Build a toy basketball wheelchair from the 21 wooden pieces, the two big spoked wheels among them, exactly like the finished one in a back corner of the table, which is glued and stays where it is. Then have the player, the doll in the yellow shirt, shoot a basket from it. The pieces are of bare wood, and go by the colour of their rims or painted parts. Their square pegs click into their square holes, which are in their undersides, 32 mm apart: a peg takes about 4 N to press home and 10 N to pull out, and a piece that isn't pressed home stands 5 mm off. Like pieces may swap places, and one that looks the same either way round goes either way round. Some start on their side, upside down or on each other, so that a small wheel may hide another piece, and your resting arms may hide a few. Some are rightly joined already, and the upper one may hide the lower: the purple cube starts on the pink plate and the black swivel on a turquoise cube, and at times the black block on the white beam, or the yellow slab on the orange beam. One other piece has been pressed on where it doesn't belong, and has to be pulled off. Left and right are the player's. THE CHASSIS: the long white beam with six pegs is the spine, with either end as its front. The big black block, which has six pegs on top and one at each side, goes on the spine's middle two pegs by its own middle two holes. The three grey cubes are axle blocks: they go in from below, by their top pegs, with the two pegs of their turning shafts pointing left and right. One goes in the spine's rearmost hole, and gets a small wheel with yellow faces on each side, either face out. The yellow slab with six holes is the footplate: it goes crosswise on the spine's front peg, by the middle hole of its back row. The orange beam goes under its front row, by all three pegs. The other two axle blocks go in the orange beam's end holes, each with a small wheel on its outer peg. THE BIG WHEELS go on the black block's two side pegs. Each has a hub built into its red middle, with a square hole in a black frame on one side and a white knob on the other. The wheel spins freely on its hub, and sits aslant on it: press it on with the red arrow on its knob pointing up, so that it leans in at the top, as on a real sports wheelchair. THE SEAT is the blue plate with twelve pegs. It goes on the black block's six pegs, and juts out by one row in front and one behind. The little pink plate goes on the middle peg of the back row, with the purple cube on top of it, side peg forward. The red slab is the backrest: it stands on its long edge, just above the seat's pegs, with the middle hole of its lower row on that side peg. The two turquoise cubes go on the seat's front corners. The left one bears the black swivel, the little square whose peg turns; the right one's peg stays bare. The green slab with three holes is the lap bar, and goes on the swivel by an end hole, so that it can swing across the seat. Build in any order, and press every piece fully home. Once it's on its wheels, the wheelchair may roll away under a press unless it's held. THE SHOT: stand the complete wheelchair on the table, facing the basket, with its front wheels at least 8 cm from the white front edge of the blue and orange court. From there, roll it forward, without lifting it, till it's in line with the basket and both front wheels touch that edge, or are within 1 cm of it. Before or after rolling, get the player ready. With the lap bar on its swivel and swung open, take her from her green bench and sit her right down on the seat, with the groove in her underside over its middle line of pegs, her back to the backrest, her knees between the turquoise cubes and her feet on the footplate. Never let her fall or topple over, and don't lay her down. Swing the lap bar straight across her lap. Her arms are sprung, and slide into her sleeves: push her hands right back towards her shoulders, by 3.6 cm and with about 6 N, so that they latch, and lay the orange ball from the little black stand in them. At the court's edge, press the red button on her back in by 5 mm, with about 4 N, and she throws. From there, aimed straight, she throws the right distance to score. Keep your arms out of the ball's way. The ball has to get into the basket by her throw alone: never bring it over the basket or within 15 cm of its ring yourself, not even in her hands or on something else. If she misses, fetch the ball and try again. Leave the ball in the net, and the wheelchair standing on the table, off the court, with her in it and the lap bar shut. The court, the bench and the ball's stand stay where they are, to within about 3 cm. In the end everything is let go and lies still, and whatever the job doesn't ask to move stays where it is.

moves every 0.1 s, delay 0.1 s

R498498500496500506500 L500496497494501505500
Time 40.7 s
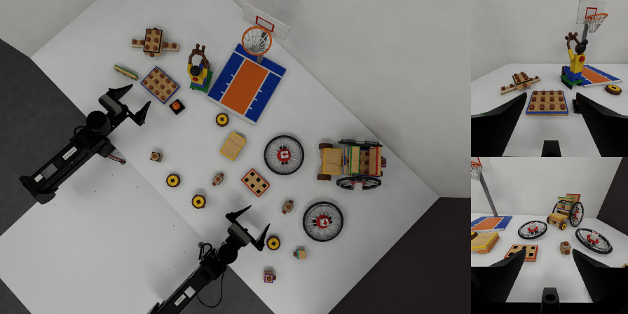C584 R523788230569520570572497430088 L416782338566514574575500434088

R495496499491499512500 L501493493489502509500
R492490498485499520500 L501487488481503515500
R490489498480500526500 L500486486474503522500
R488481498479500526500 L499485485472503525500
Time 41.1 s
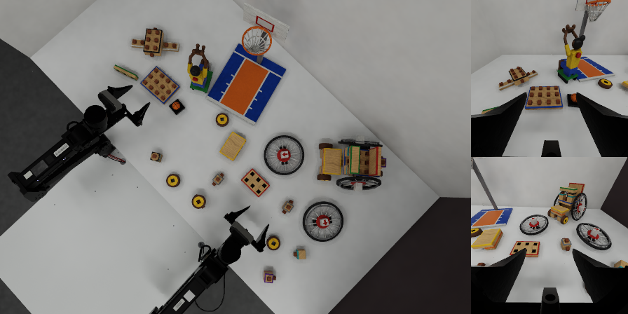C584 R521781230561545565573501432088 L417775335563541565572499431088

R487476495478501525500 L499488483471503527500
R487474493477502524500 L498488482472502528500
R487476492476503524500 L497486483473501528500
R487484491475503522500 L496488485477500525500
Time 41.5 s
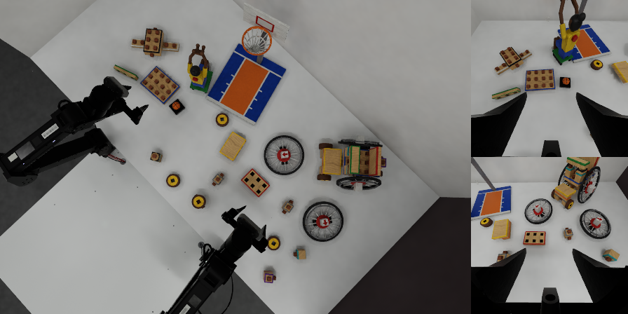C584 R516768230542577548572504431088 L418767330544580542570498429088

R487491490475503521500 L496491487481500522500
R491499491482503514500 L495496491489500513500
R494502493489502508500 L495500495495500506500
R498502496495501503500 L497500497498500502500
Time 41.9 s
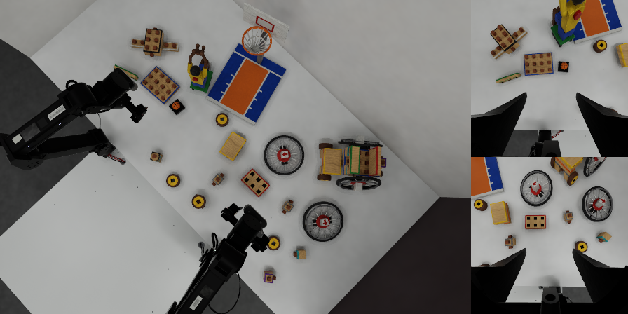C584 R513765227527592529570502429088 L417765327528592528570500429088

R500502499497501501500
hold
R501502499
R501501499
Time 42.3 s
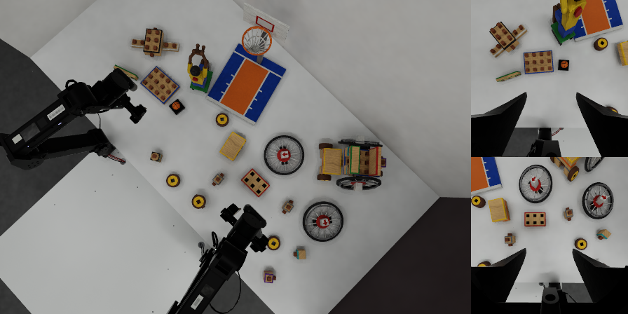C584 R512765227527592528570501429088 L417765327527592528570500429088

hold
hold
hold
hold
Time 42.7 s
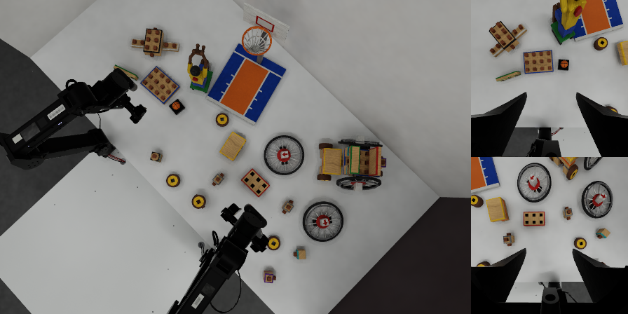C584 R513765227527593526570500428088 L417765326527592527570500429088

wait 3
R491506506500491500500 L514506498499506498500
R482512511501481501500 L528511495499512496500
R467521517502466501492 L548519487498522492489
R456525522503455501492 L561524481498529489489
R450527520504450501488 L565526472498533487484
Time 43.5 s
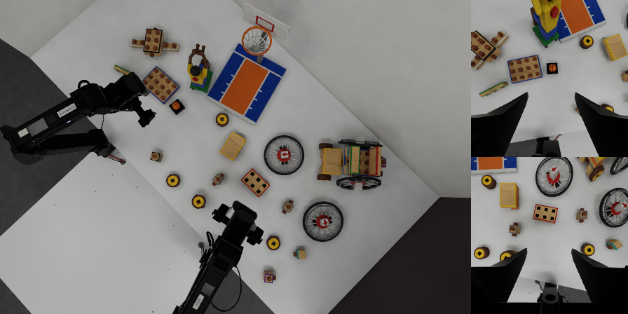C584 R502773232514593534591502459081 L432772322539591515551493414078

R448526516506450501492 L564525466499534486489
R446526509507450500492 L557524458499535484484
R445525505509450500495 L553525452499536483488
R451524502509456500500 L544524444499537483485
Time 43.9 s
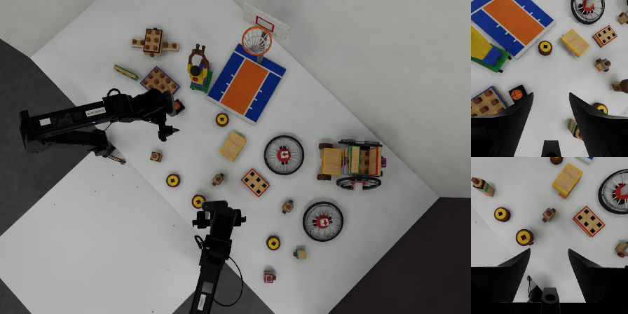C584 R482784235488591541598503522069 L453783306555583491507484401058

R456523501509461501500 L538522439498537482490
R472515503506476501500 L526521434498538481495
R486508504504489501500 L519520431498538479500
R494503504503496501500 L506518429497538478500
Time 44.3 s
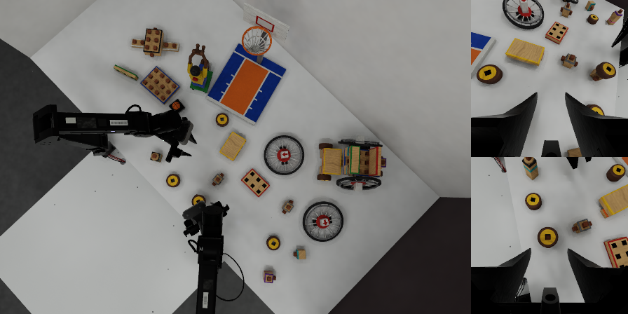C584 R471790235475588541585500553069 L463794281559570460457485411049

R496502501501498502500 L497516429496538478500
R497500501 L491513435496534479500
R497500500 L487511441496530481500
R497500500 L492506463497518487500
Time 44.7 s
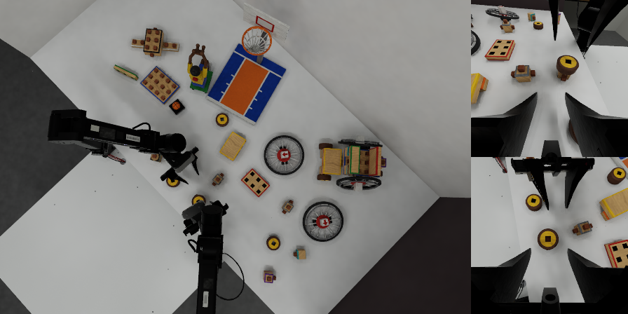C584 R471791235475588541585500553069 L460802255549555432421495439049

R497500500 L498503481498508492500
R497500500 L501501493499503496500
L500501497
hold
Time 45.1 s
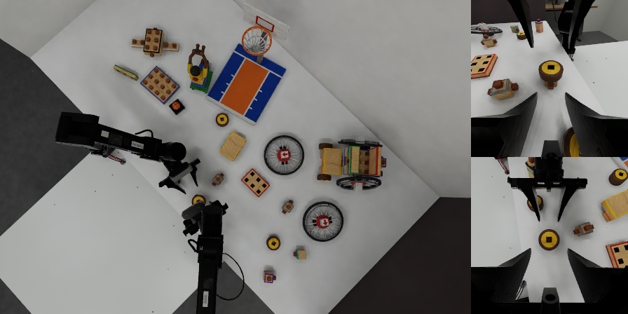C584 R470791235473587541584501554069 L460802251547551428417499445049

hold
hold
hold
hold
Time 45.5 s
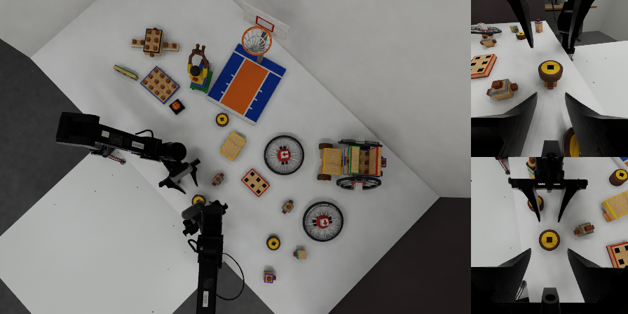C584 R470791235473587541584501554069 L460802251547550428416499445049

hold
hold
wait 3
R498507504 L503504495
R496513507 L507508489
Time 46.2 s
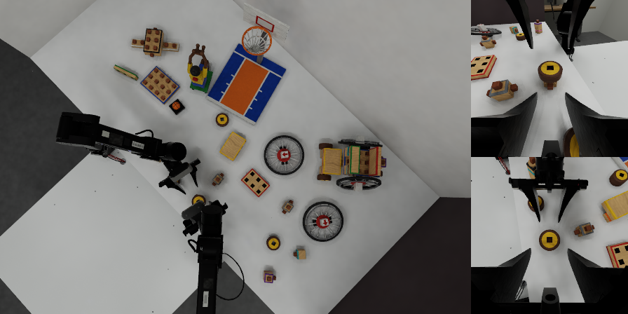C584 R470791236472587541584501554069 L460803250547550427416499446049

R496515509501501499500 L511508486
R498513509 L512506489
R499509508 L509504493
R500508506 L507504494
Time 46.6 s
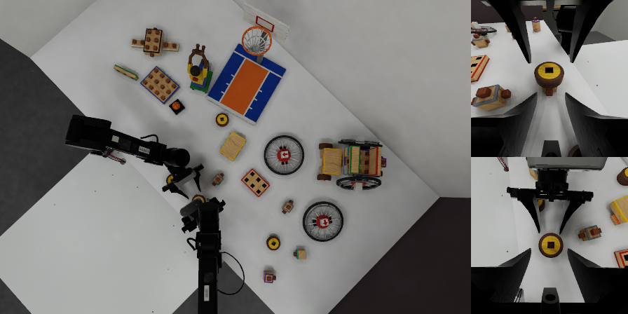C584 R468797238472587541583500555069 L462806245546550426415499447049

R500508505 L507504494
R500508505 L507503494
R500507505 L506503494
R500506505 L506503495
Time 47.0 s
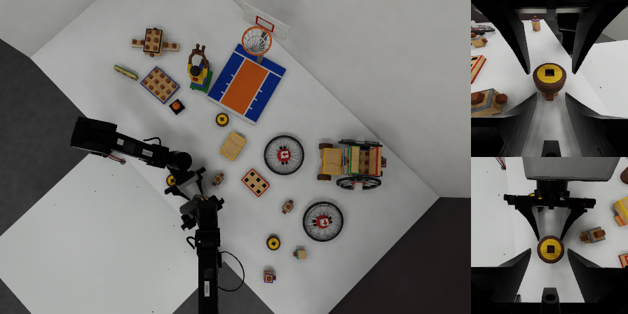C584 R467800240472587542583500555069 L464807243546550426415499447049

R501507504 L506504495
R501505504 L505502496
R502503502 L503501498
R502501501 L503500500
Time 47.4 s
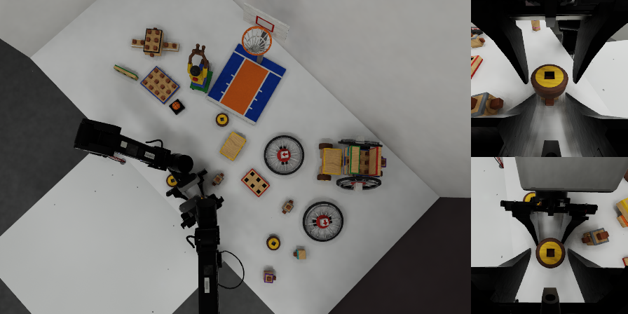C584 R466801241472586542583500555069 L465808241546550426415499447049

R502501501 L502500500
R502501501 L502500500
R502501501 L502500500
hold
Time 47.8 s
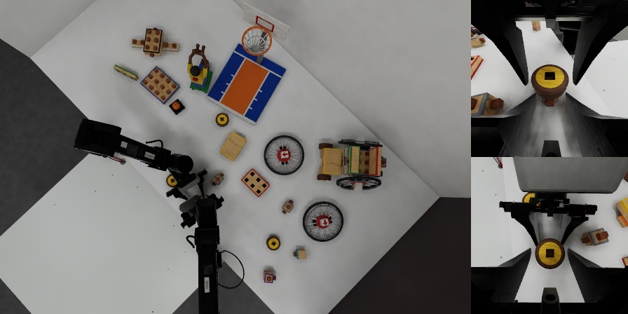C584 R467801241473587542584500555069 L465809241546550427416499446049

hold
hold
hold
R500500500500501500460 L500500500500501499460
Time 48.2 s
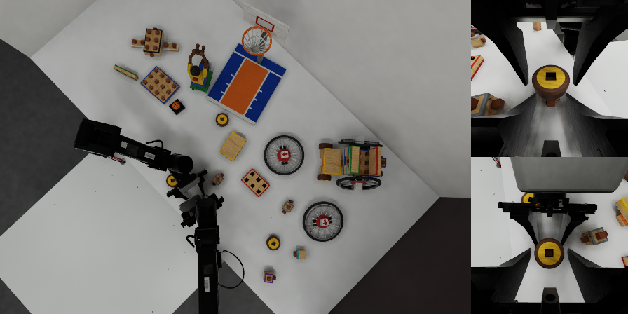C584 R467802241473587542584500554069 L466809241547550427416499446049

R500500500500501500460 L500500500500501499460
R500500500500500500460 L500500500500501500466
R500500500500500500460 L499500500500501500470
R500500500500500500460 L499500500500501500470
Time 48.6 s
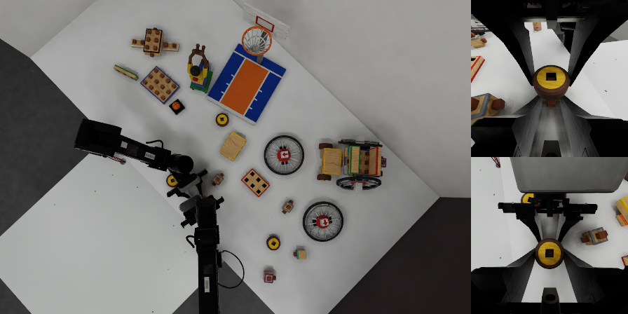C584 R467802241474587542584500554051 L466809241547550427416500446031

R500500500500500500460 L499500500500500500470
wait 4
R500497500 L496505501501500502490
R500494499 L493510501501500504490
R501492499 L491514502502500506490
R501491500 L490517503502500507490
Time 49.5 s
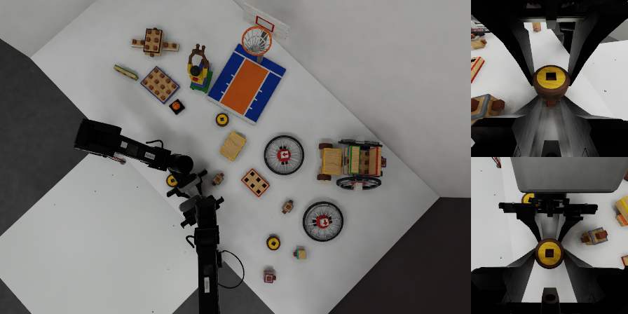C584 R467801241474587541584500554051 L466808241547549426416500446031

R500491501 L489520504503499508490
R500490501 L487523506504499509490
R500488502 L485526507505499511490
R500489503 L484527508505498512490
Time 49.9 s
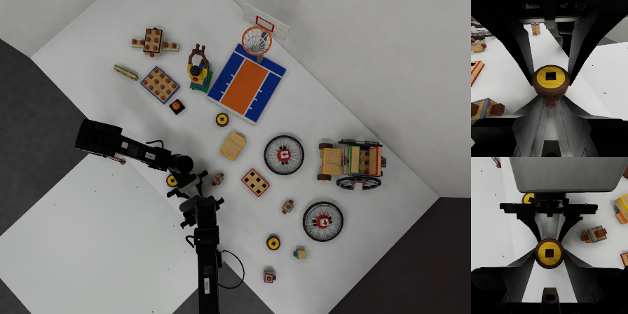C584 R467800240474588540585501553051 L466807240547547425415501448031

R500487503 L484528508505498512490
R499485503 L484528508506498512490
R499487504503499501490 L484528509506498512490
R498489504503499501490 L484530510507498512490
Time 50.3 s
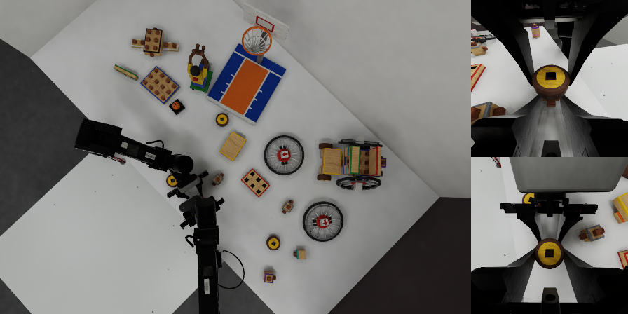C584 R467799240475589539585501552051 L467806240547545424415501448031

R498490504503498501490 L483531510507498512490
R498490505503498501490 L483531510507498512490
R498490505504498501490 L483531510507498512490
R498490504504498501490 L483531510507498513490
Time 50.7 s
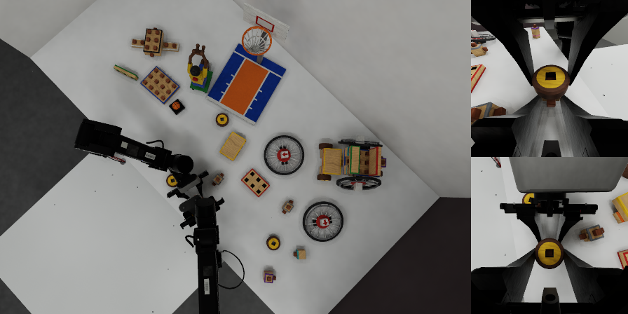C584 R467798240475589539585501552051 L467805240547545424415501448031

R498491504503498501490 L483532510507498513490
R497493505503499501490 L482534510507497513490
R497495505503499502490 L482535511508497514490
R497495505503499502490 L482535511508497514490
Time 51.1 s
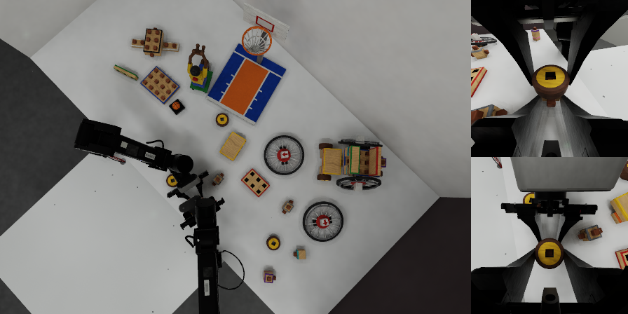C584 R468797239475589539585501553051 L467804239547544423414502448031

R497495505503499502490 L482536511508497514490
R497496504503499501490 L482535511508497514490
R497495504 L482535510508497514490
R497494504 L482536510508497514490
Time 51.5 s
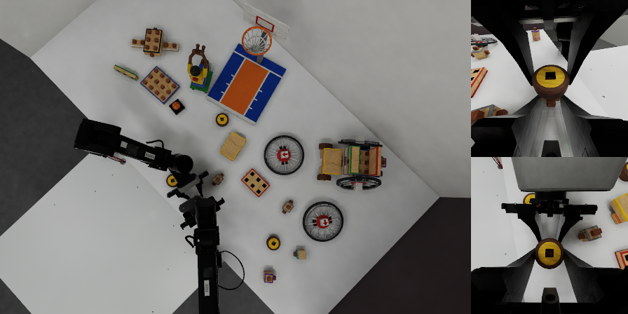C584 R468797239475588539585501553051 L467804240547544423414502448031

R498494504 L482536510508497515490
R498493504 L482536511508497515490
R497492504 L482537511508497515490
R497492504 L482538511509497515490
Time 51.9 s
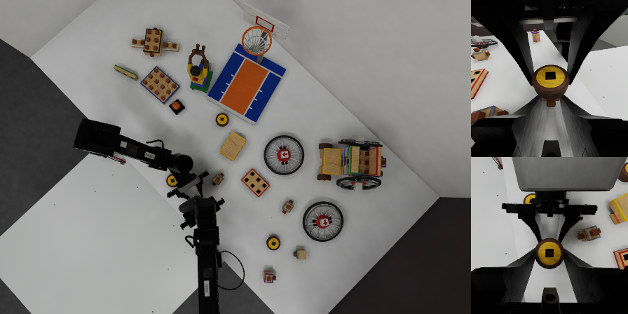C584 R468796239475589539585500553051 L467803239547543423414502449031

R497492504 L481539511509497515490
R497492504502499502490 L481540511509496516490
R496493504502499502490 L481541512509496516490
R496493504503499502490 L480542512510496516490
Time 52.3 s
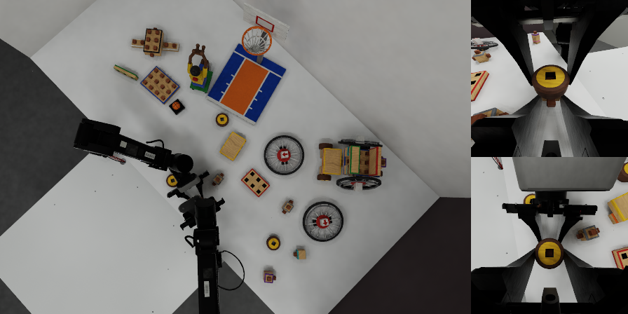C584 R468795239476589539585500553051 L467803239547542422414503449031

R496494505503499502490 L480542512510496516490
R496494505503499502490 L481542512510496516490
R496494505503499502490 L481542512510496516490
R496494505503499502490 L480542512510496516490
R496494505503499502490 L481542512510496516490
R497495504502499502490 L481542512510496516490
R497494504502499502490 L481543512510496517490
R497493504502499502490 L481543512510496517490
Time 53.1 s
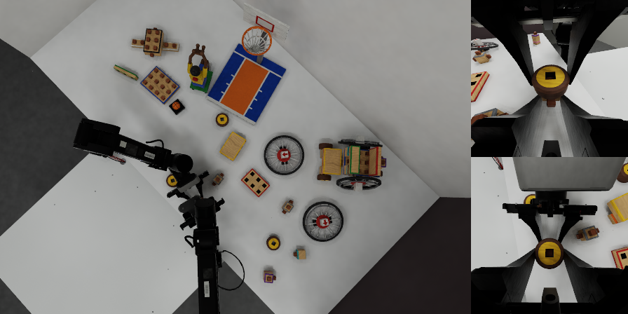C584 R468795239476589539585500553051 L467802239547541422414503449031

R496493504502499502490 L480544512510496517490
R496493504502499502490 L480545512511496517490
R496492504503499502490 L480546512511496517490
R496492504503499502490 L480546513511495517490
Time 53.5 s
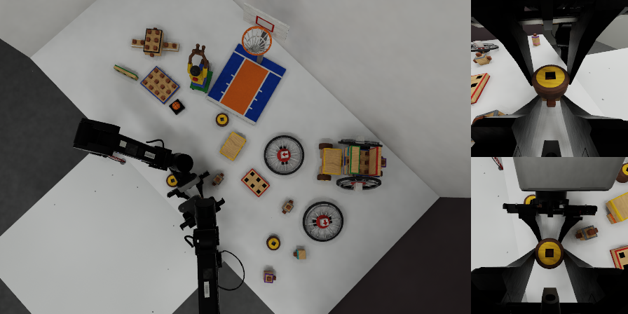C584 R468794239476589538585500552051 L468801239547540421414503450031

R496491504503499502490 L480547513511495517490
R496491504503499502490 L480547513511495518490
R496492504503499503490 L479548513512495519490
R496494505503499503490 L479549514512495519490
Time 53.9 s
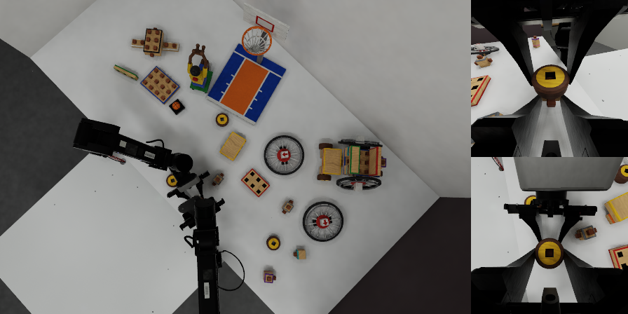C584 R468793239476589539585500552051 L468800239547539421413504450031

R495494505502499503490 L479551514512495519490
R495494505503499503490 L479550514512495519490
R496494505503499503490 L479550514512495519490
R496495505503499502490 L479551514512495519490
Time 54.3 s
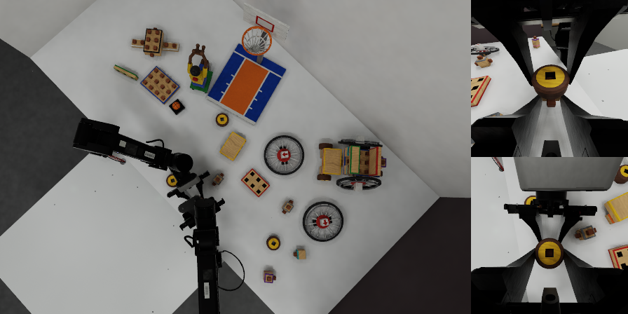C584 R468793239476589539585500552051 L468800239547539421413504450031

R495495504502499502490 L479551514512495519490
R496495504502499502490 L479551513512495519490
R496496504502498502490 L479551514513494519490
R496497504502498502490 L480552514513494519490
R496496504502498502490 L480552514513494519490
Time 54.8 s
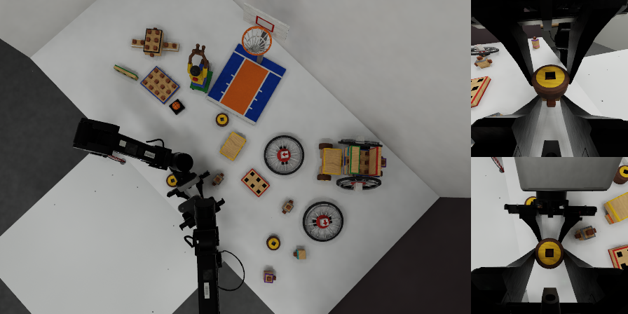C584 R468793239476589539585500552051 L468800239547538420413504451031

R496502504503498502490 L480552514513494519490
R496507505504499502490 L480552514513494519490
R496511506504499502490 L480552514513494519490
R497512506503499501490 L481549513512494519490
R499509505 L482546512511494518490
R500509505 L483544511511494517490
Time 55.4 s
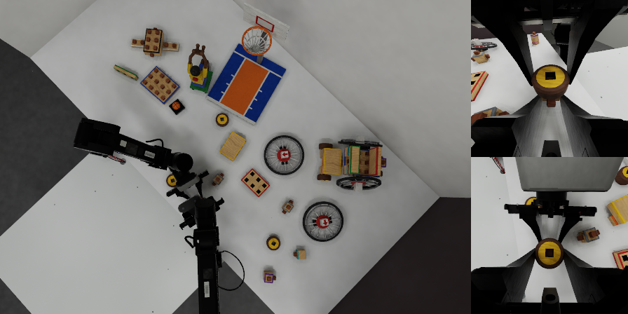C584 R467795240474588540585501553051 L466803240546541421413502450031

R500510505503499500490 L484542511511495516490
R501511505 L484540510510495515490
R501511504 L485538509510495514490
R502511504 L486536508509496514490
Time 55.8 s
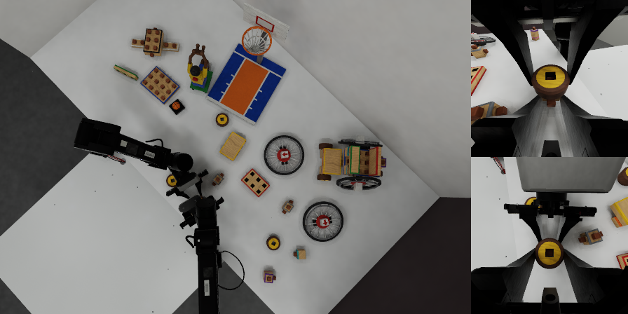C584 R467798241472586542584501554051 L466805241546544423414501449031

R502509503 L486534508508496513490
R502507503 L486532507508496513490
R503506502 L487531506508496512490
R503506502 L487531506508496512490
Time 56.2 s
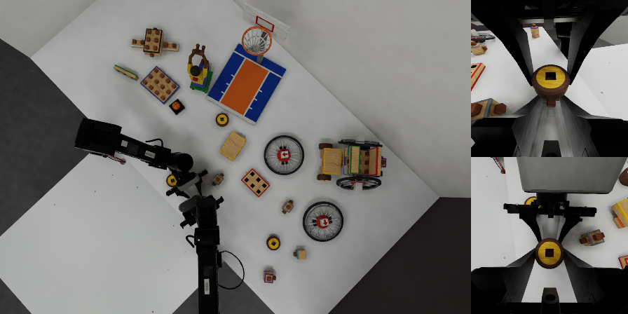C584 R466798241472586542584501554051 L466806241546545423414500449031

R503506502 L487531506508496512490
R503506502 L487531506508496512490
R503506502 L487531506508496512490
R502506502 L487531506508496512490
R503506500501502498490 L486532506508497513490
R504506499500503498490 L485532507508497513490
R506506498500503498490 L484534507508496514490
R507507497499503498490 L483535508509496514490
R506507497499503497490 L482537508509496515490
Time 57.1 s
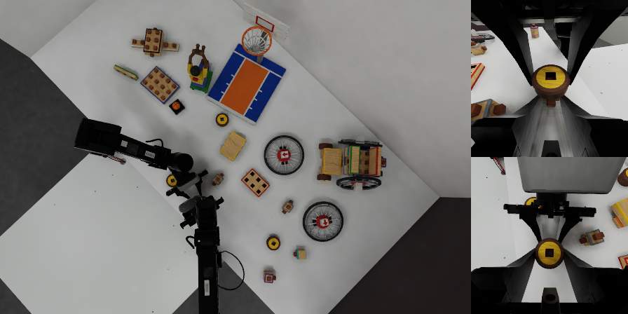C584 R466798241471585543585501553051 L466806241546545423414500449031

R506508497498502497490 L480540509509496516490
R506508498498502497490 L480539509509496516490
R506508498498502497490 L481539509509496516490
R507508498499502497490 L482538509509496516490
R507508498499502496490 L481539510509496516490
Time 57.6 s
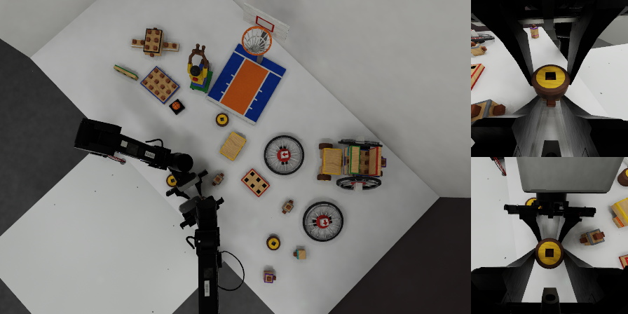C584 R466798241471585543585502553051 L466806241545545423414500449031

R506507498499502496490 L481538510509496516490
R506506498498503497490 L481538509509496516490
R507505498498503497490 L481537509509496516490
R507505498498503497490 L481536509508497515490
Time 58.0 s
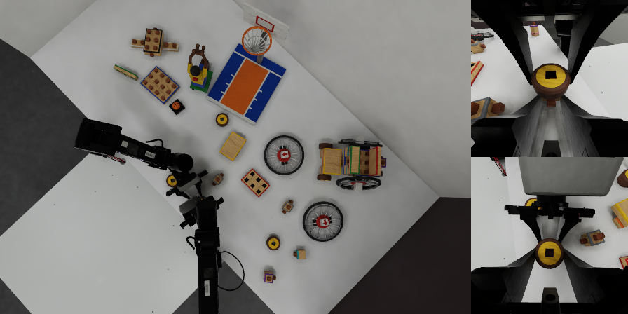C584 R465795244469582549584499554051 L465808241545547424414499448031

R512527477486504493490 L483528506506498513490
R512530473483504493490 L484527506506498513490
R509521479487503495490 L484527506505497513490
R505514484491502497490 L483528506505497513490
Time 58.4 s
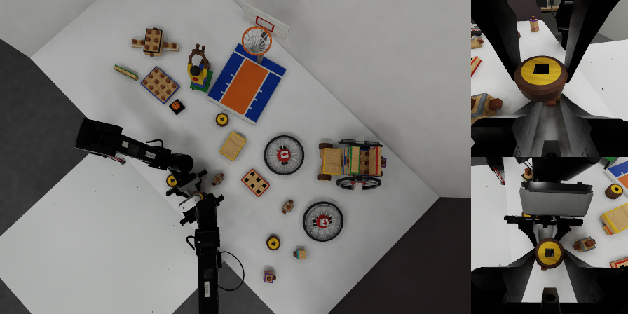C584 R467797244473583549585497553051 L465809241545549425414499448031

R503509489494501498490 L484527506505497513490
R502505493496501499490 L484527506506498513490
R501502496 L484528506506498513490
R501502497 L484528506505497513490
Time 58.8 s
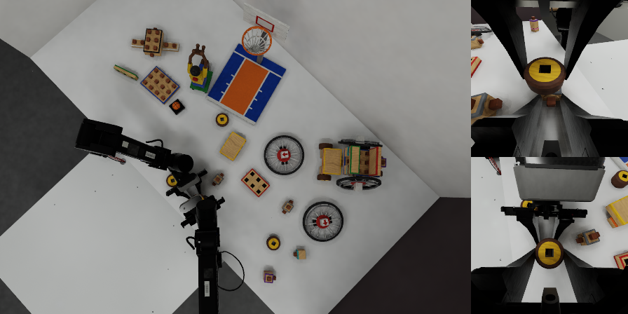C584 R468799242474585546585498552051 L465809241545549425414499448031

R501502497 L484527506505497513490
R501502497 L484527506505497513490
R500502498 L484527506506497513490
R500501498 L484527506506497513490
L484528506506497513490
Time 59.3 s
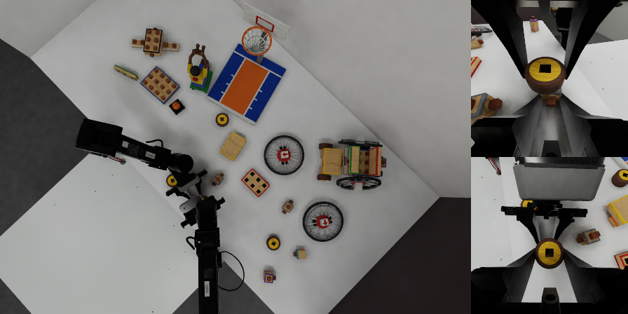C584 R468799242474585545586498552051 L465809241545549425414500448031

L484528506505498513490
R500498499 L484527506505498513490
R500494499 L484527506505497513490
R500490500 L488521505505497510490
